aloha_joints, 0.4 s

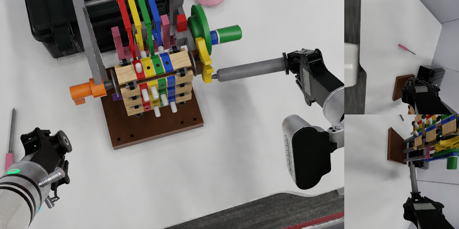R joints -1 99 -145 -106 -33 54 -15, 371 -210 154, 79 2 -61, 61 7 79, 17. L joints 2 -112 112 117 -13 -70 233, 339 186 151, 54 -16 -83, 83 23 50, 19. Camera 110 69 822, 32 -9 -94, -27 -96 0
[0.037, -1.953, 1.956, 2.038, -0.221, -1.224, 4.065, 0.30, -0.019, 1.729, -2.532, -1.858, -0.572, 0.948, -0.255, 0.27]

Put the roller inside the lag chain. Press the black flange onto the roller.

[-0.035, -1.967, 2.097, 2.061, -0.056, -1.282, 3.967, 0.08, -0.112, 1.716, -2.536, -1.788, -0.790, 0.769, -0.113, 0.04]
